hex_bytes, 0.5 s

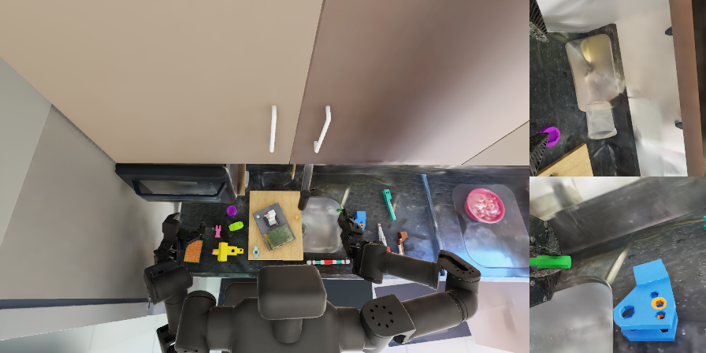R 363 1245 347, -3 57 82, -30 77 -56, 14. L -278 1121 304, 20 56 80, 97 2 -25, 95. Camera 1347, 1 92 39, 100 -1 0

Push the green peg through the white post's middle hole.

1679338D0AF264141AFFF800800800800800800000
